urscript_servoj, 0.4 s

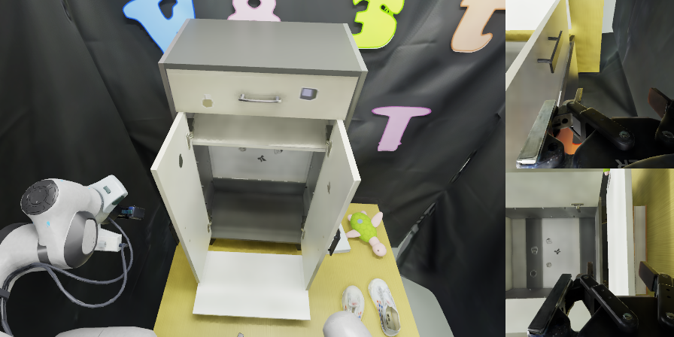R joints 114 75 -7 -106 -48 95 86, 150 4 128, 94 -35 0, 1 1 -100, 66. L joints 4 -63 6 -159 2 125 8, 347 360 653, 48 0 -88, 0 100 0, 87. Camera -111 -54 1354, 69 4 -72, 6 -100 0
servoj([1.9811, 1.3005, -0.1283, -1.8478, -0.8458, 1.6603, 1.5042]) # right
rq_move(64) # right
servoj([0.0771, -1.1027, 0.1113, -2.7798, 0.0313, 2.1869, 0.1328]) # left
rq_move(2) # left

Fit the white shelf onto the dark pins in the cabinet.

servoj([1.9588, 1.3701, -0.1689, -1.8114, -0.8696, 1.7107, 1.4940]) # right
rq_move(63) # right
